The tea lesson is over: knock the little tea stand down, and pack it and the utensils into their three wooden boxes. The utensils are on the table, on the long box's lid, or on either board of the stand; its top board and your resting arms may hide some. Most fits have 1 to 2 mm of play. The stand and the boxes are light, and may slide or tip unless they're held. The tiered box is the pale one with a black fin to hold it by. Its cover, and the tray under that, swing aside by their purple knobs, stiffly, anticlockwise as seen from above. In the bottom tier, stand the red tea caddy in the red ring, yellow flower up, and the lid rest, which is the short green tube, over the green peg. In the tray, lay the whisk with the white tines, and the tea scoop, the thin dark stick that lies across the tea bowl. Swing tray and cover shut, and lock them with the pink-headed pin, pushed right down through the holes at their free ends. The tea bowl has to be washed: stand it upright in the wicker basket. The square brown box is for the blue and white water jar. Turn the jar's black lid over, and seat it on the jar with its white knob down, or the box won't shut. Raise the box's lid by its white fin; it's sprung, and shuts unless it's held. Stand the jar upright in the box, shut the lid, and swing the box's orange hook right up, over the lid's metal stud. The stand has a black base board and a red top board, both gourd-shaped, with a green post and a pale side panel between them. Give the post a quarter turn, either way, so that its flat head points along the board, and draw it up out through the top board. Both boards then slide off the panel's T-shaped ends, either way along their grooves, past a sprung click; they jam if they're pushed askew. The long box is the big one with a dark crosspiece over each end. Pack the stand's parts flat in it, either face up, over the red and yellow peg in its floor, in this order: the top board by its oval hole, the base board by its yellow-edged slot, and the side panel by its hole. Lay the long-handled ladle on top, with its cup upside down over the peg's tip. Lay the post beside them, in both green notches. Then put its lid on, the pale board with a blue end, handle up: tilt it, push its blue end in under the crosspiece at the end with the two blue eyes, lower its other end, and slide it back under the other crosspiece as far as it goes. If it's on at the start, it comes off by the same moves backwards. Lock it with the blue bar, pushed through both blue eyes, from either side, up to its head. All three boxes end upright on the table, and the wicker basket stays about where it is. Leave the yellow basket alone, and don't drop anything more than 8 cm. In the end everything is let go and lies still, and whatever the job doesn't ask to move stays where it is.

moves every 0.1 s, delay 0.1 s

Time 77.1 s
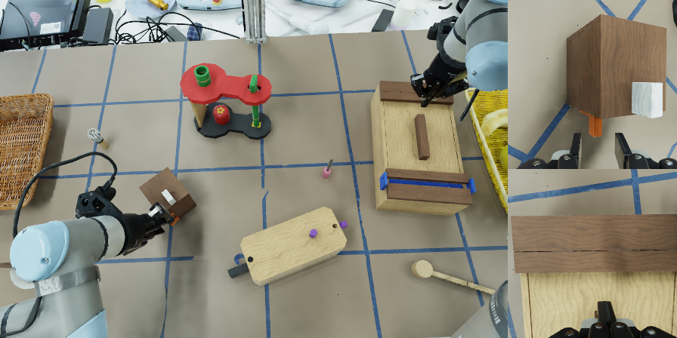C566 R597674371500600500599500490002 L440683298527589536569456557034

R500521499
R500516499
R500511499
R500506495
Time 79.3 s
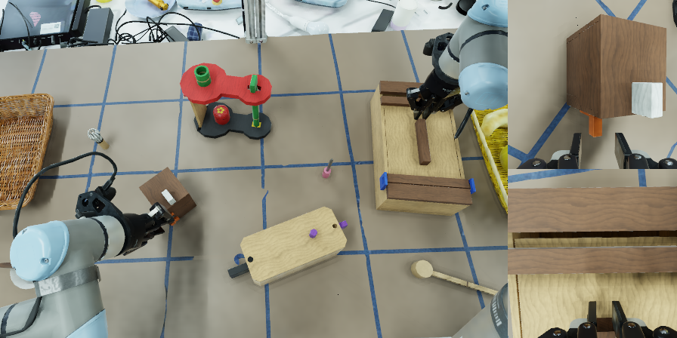C566 R597680366500600500599500490026 L440683298527589536569456557034

R500499501500500500505
hold
hold
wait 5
R499501494
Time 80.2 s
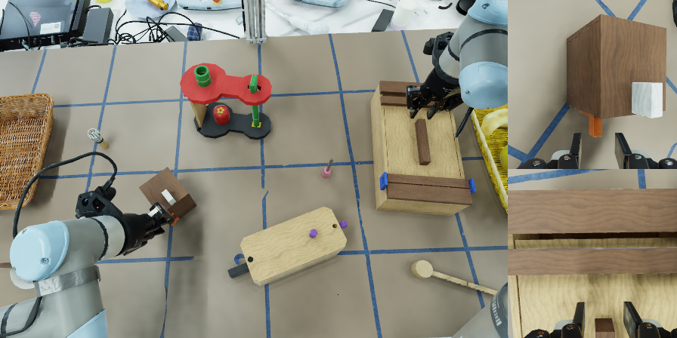C566 R597680366500600500599500490039 L440683298527589536569456557034

R499501488
R498502482
R498501479
R498501478
R498500478
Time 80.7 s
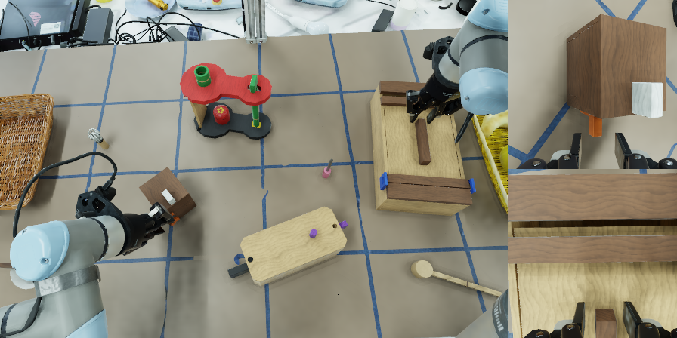C566 R596681363500600500599500489039 L440683298527589536569456557034

R498500480
R499500481
R499500483
R499500485
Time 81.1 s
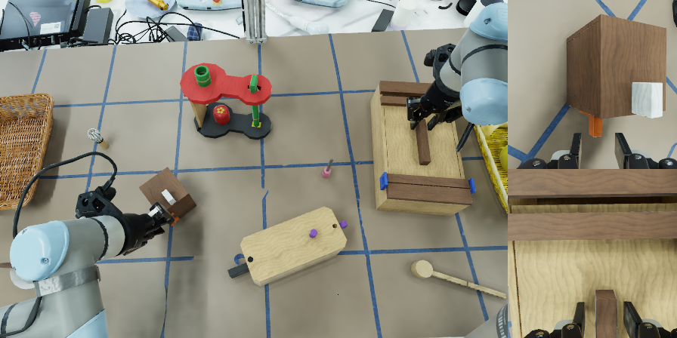C566 R596681358500600500599500489039 L440683298527589536569456557034

R499500486
R499500487
R499500488
R499500489
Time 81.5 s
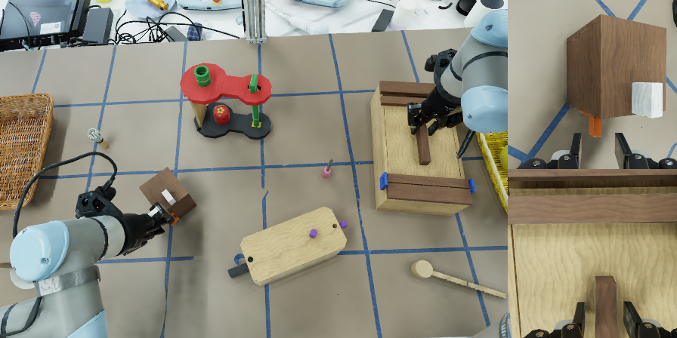C566 R595681354500600500599500489039 L440683298527589536569456557034

R499500491
R500500492
R500500492
R500500493
